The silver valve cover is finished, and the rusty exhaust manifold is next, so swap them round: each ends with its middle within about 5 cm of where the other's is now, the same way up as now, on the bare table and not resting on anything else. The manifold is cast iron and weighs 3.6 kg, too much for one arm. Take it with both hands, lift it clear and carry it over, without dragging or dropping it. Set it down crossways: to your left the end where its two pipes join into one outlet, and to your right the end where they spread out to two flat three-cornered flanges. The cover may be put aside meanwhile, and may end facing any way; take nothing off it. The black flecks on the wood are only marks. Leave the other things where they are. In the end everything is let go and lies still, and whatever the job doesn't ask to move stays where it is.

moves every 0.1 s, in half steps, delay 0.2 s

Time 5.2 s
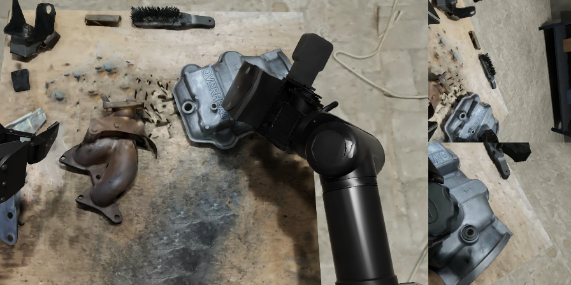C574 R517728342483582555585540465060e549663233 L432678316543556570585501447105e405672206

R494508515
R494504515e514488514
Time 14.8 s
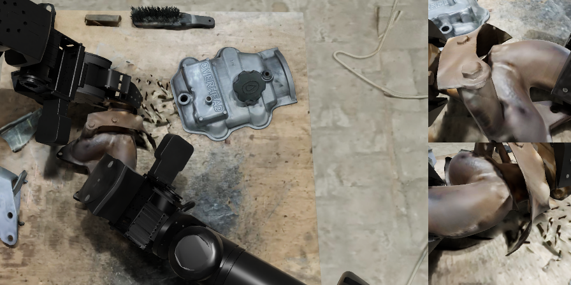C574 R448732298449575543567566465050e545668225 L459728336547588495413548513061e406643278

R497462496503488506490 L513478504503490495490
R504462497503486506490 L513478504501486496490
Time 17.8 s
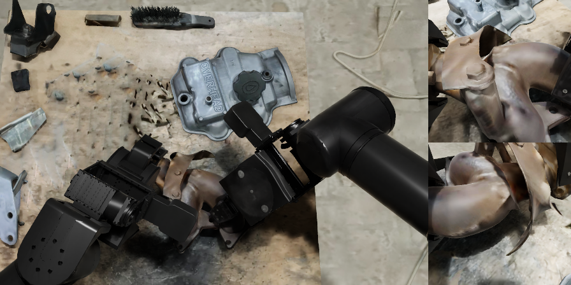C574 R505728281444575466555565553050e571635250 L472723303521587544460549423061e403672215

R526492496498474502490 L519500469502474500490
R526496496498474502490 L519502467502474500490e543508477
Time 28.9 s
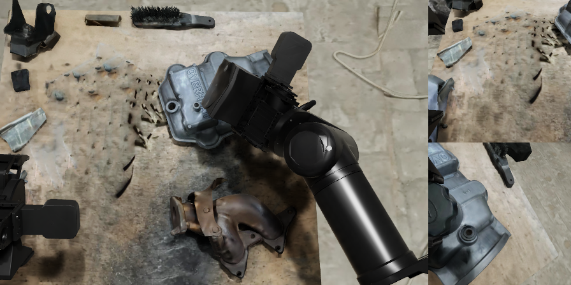C574 R504724337479582553587540472060e557659235 L419707293500588548496548412088e366639213

R382480448505476503490
R377480442505476503490
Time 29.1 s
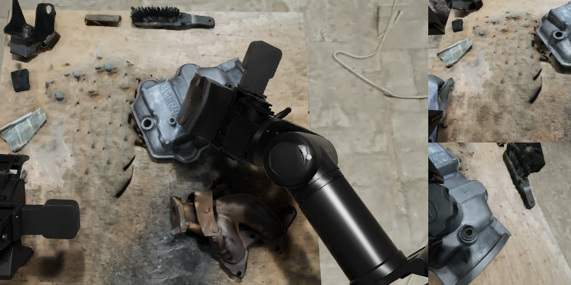C574 R493724331475582551590540480060e556660235 L419707293500588548496548412088e366639213

R379482436503474504490
R378484432503474506490e476504502
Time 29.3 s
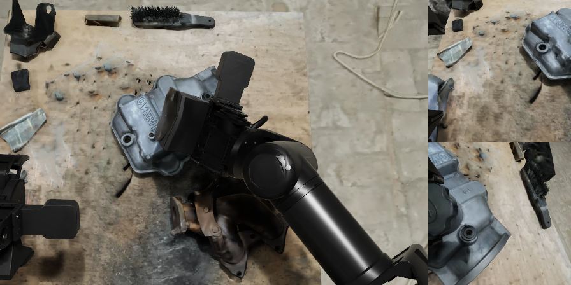C574 R482724324471582549591539487060e553662234 L419707293500588548496548412088e366639213

R400498445503480506490e478500503
R420512458503484504490
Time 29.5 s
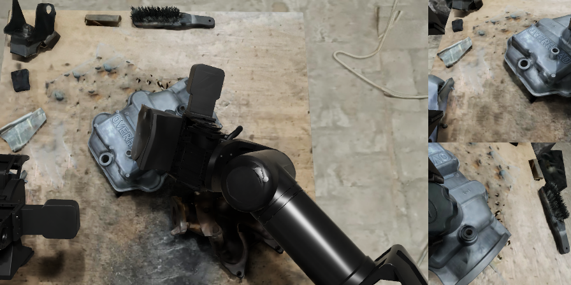C574 R471724317467582546592540495060e550662234 L419707293500588548496548412088e366639213

R455518485503492504490
R480520499
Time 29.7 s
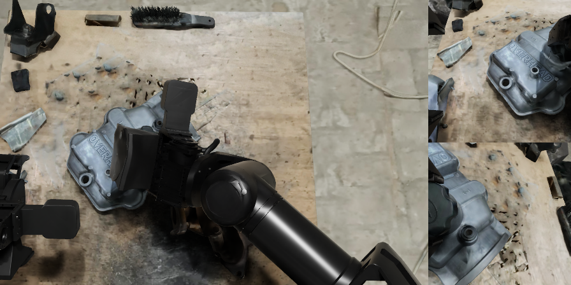C574 R463727311463582544592540502060e547663234 L419707293500588548496548412088e366639213

R491516507
R491510506
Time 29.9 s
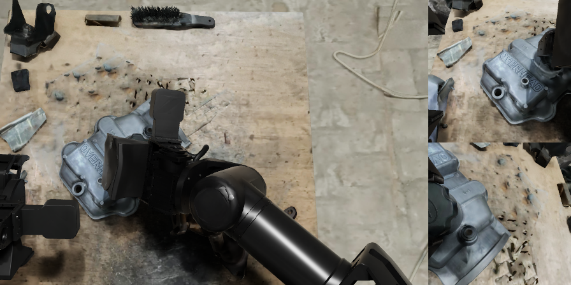C574 R462730311463582543592540502060e546663234 L419707293500588548496548412088e366639213

R494506501e501494508
Re506494509
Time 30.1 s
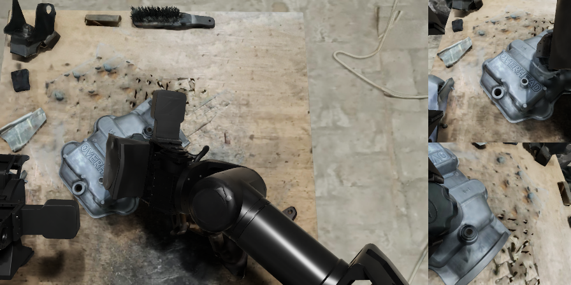C574 R461730312462581544591541502060e545663234 L419707293500588548496548412088e366639213

hold
hold
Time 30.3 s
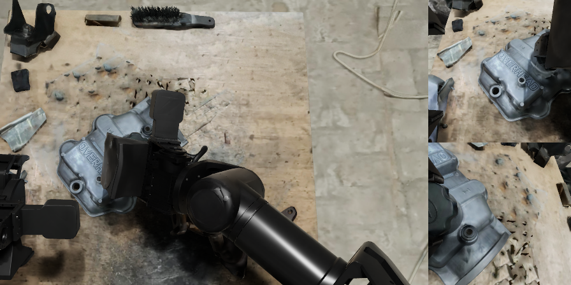C574 R460730312462581545591542502060e545662234 L419707293500588548496548412088e366639213

hold
hold
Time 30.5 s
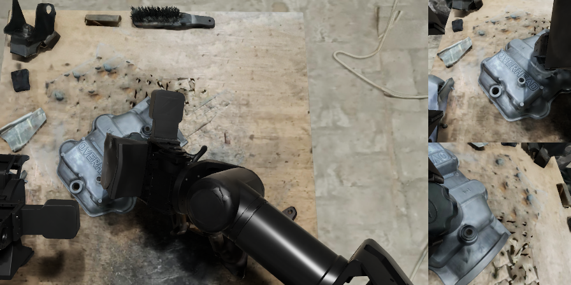C574 R460730312462581545591542502060e546662235 L419707293500588548496548412088e366639213

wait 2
R502502498500498500529
R502500498500498500529
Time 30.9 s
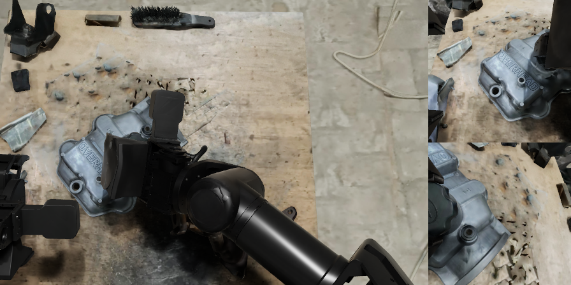C574 R460730312461581545591542502062e546662235 L419707293500588548496548412088e366639213

R507490493500500500525
R513480490500500500508
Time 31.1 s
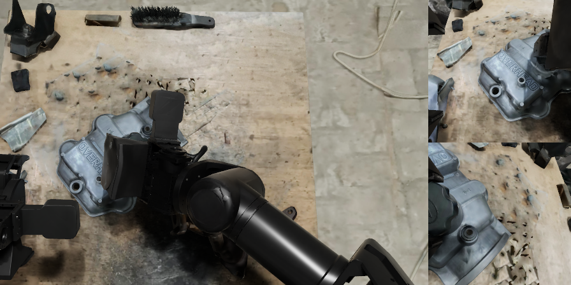C574 R460731311461581544591542503080e546662235 L419707293500588548496548412088e366639213

R521458478
R528442469
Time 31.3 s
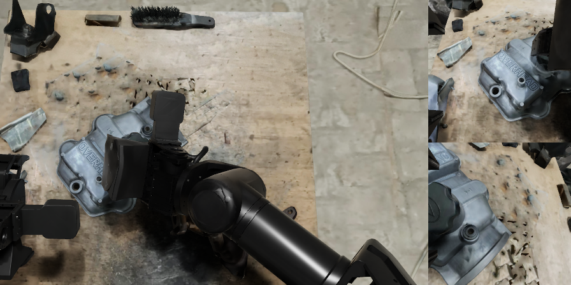C574 R461729310461581544591542503088e548662234 L419707293500588548496548412088e366639213

R529434467e561496486
R529434465e559492487
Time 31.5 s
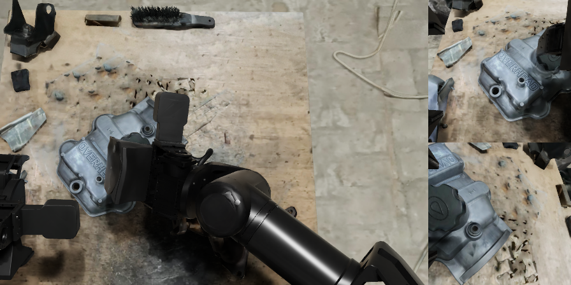C574 R464723307462581544591541503088e553662233 L419707293500588548496548412088e366639213

R523450476
R514464484
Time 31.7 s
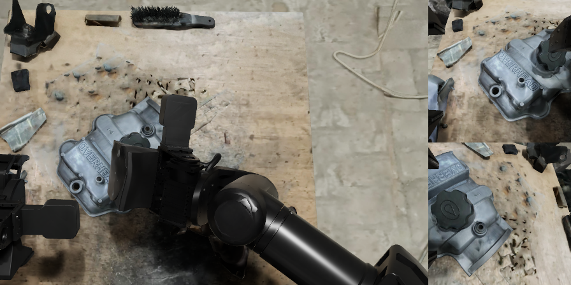C574 R468716303462581544591542503088e559662231 L419707293500588548496548412088e366639213

R507480493
R504494497
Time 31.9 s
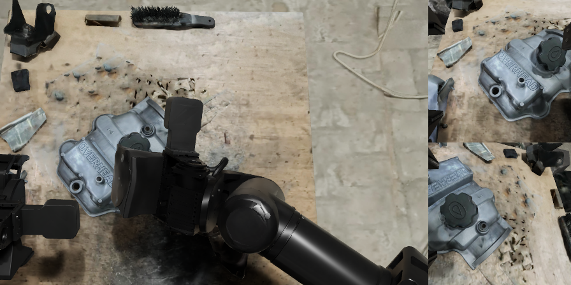C574 R469713302461581544591542503088e561662230 L419707293500588548496548412088e366639213

hold
hold
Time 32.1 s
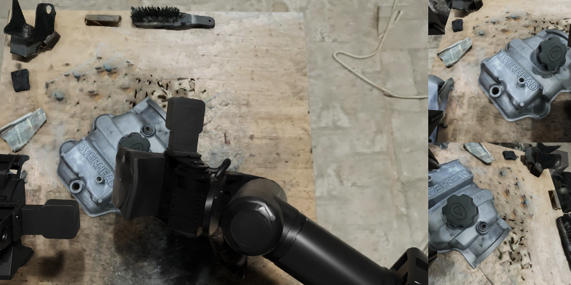C574 R469713302461581544591542503088e562662230 L419707293500588548496548412088e366639213

hold
hold
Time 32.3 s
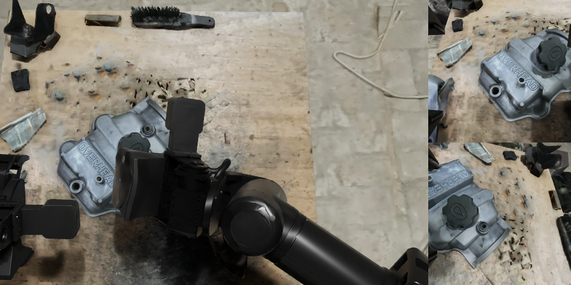C574 R469713302461581544591542503088e562662230 L419707293500588548496548412088e366639213

hold
hold
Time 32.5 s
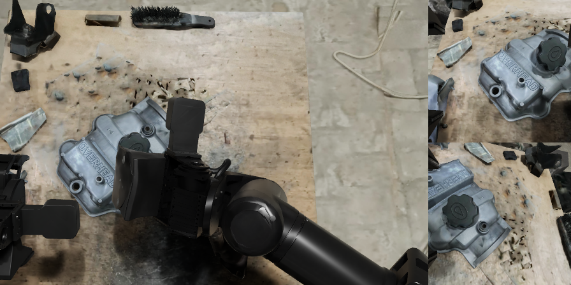C574 R469713302461581544591542503088e562662230 L419707293500588548496548412088e366639213

hold
hold
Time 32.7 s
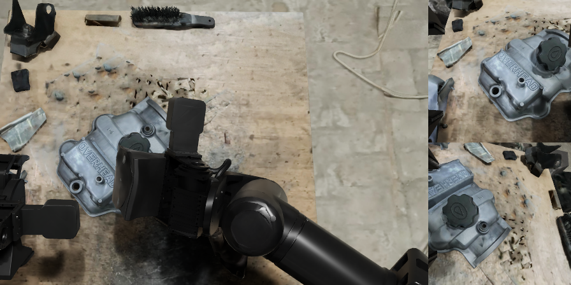C574 R469713302461581544591542503088e562662230 L419707293500588548496548412088e366639213

hold
hold
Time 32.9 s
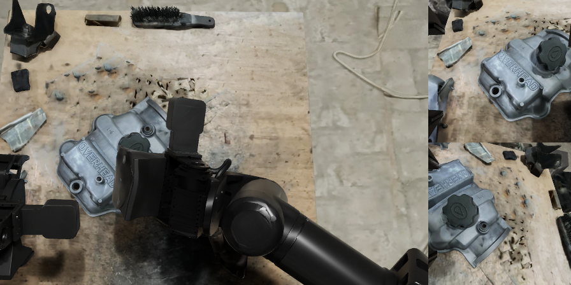C574 R469713302461581544591542503088e562662230 L419707293500588548496548412088e366639213

hold
hold
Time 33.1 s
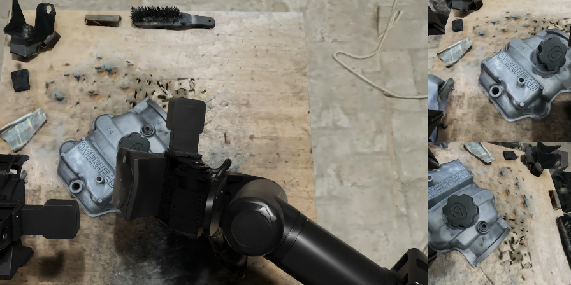C574 R469713302461581544591542503088e562662230 L419707293500588548496548412088e366639213

done
